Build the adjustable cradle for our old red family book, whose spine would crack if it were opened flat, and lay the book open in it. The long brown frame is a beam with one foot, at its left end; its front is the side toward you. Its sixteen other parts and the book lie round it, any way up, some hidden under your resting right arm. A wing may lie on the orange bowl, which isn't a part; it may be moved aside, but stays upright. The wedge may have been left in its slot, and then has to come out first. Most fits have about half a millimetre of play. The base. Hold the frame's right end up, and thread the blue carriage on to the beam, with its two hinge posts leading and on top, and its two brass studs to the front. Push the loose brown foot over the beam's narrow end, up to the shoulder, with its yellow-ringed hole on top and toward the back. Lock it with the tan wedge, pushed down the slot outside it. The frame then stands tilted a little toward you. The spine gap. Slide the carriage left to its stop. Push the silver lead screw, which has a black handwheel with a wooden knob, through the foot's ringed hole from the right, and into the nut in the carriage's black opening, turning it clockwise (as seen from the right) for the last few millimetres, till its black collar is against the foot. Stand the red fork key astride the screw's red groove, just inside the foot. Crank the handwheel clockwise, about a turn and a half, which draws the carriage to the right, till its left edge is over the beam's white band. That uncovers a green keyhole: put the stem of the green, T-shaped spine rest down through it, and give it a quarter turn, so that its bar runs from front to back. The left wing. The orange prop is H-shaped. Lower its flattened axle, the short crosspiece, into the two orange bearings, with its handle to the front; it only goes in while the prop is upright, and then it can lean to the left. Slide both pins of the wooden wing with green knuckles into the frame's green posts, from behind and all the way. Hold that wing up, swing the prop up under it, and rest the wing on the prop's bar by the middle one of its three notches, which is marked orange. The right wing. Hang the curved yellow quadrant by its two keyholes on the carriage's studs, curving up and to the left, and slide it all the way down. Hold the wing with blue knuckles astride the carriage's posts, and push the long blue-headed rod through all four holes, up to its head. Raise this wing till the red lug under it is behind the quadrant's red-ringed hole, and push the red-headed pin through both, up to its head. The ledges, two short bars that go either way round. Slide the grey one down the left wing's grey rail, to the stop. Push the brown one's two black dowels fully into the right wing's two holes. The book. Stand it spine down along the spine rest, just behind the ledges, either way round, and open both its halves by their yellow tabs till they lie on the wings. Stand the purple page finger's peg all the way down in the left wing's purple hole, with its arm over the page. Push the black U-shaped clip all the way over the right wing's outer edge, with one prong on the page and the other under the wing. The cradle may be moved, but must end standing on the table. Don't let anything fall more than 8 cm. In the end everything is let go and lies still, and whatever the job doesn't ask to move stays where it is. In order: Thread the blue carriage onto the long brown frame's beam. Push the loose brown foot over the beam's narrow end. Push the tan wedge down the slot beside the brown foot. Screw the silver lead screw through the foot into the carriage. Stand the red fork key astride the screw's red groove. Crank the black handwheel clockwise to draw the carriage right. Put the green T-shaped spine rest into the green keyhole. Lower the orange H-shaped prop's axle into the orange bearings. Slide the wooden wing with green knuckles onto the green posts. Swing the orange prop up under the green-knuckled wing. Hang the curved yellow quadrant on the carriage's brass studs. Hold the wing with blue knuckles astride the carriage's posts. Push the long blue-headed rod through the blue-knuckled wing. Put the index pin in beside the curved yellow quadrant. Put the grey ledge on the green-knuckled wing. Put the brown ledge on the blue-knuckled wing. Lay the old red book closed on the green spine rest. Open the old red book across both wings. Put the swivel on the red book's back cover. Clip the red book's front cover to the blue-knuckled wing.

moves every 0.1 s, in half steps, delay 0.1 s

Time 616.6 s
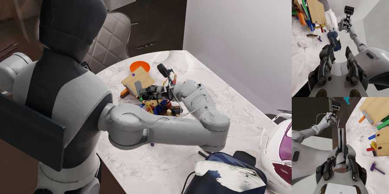C546 R491791539413534537545585527017e555740443 L444798557594488469482403483032e332772527

R424506502491496517490
R424510504491494517490
R424510504491494515490 Le503508490
R428514508491496515490e486538535 Le503510488
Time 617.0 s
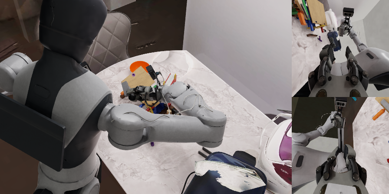C546 R476792540409526532534591523017e554744450 L444798557594488469482403483032e332772527

R428516508491496515490e482542535
R434514509493496512490
R456508506496496508490
R466506508496498506490
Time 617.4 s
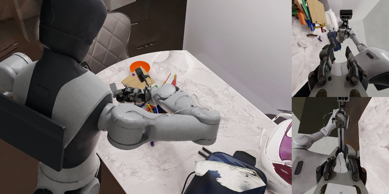C546 R463795541406520528525595518017e551750457 L444798557594488469482403483032e332774526

R468508510496500506490
R468508506496498506490
R474508505
R480506505498498502490
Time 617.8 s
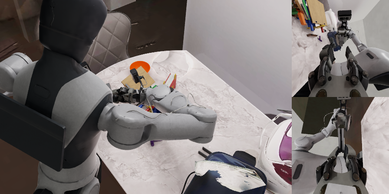C546 R457796543405516527521596516017e549753461 L444798557594488469482403483032e332774526

R484504503498498502490
R486504503498500504490
R486504501
R486504503498500502490 Le501506490
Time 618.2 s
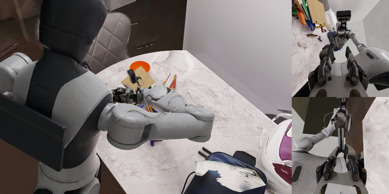C546 R454797543405515527519597515017e547754463 L444798557594488469482403483032e332774525

R486502503 Le503508490
R492502502498498502490
hold
hold
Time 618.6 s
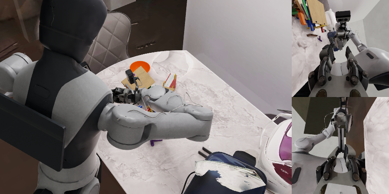C546 R452798544404514526518597514017e547755464 L444798557594488469482403483032e333775524

hold
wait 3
L514498493
L523498489498500500500
L527494487
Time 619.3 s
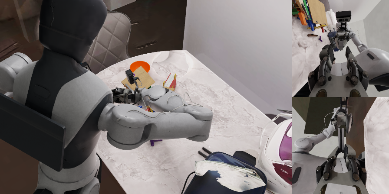C546 R452798544404514525518597514017e546755464 L445798557595488470483403483032e333775524

L520494491
L516494493
L516494493
L518494493
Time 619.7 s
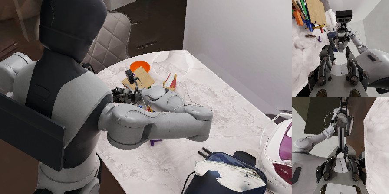C546 R452798544404514525518597514017e546755464 L449798555595488470483403484032e335777524

L516494495
L510494495
L510494495
L514496495
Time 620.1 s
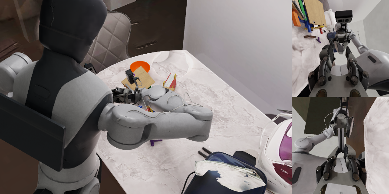C546 R452798544404514525518597514017e546755464 L451798554595488470482403484032e336777524

L512496495
L506494498
L504496498
L502496498
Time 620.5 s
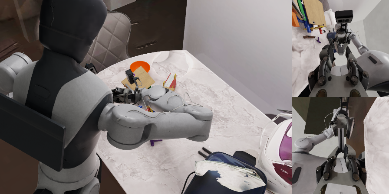C546 R452798544404514525518597514017e546755464 L452797554594488470482403484032e336778524

L502496498
L502496500
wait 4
L502498498500500498468
L502498500500500498468
L500500500500500500481
L500500500500500500484
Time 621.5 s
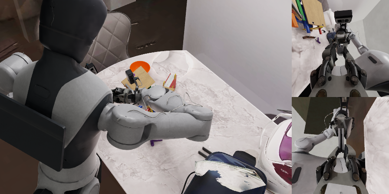C546 R452798544404514526518597514017e546755464 L452797554594487469482403483017e337778524

L500500500500500500484
L500500500500500500484
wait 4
R500500500500500500517
R500500500500500500517
R500500500500500500514
hold
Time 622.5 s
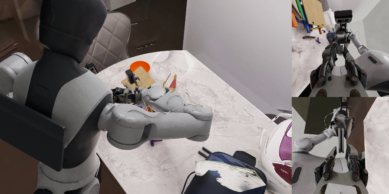C546 R452798544404514526518597514031e547755464 L452797554594487469482403483017e336778524

hold
hold
R524496493 L493480490495492512490
R547492484 L487460483489484525490
R554496491506516498500 L483454477489484529490
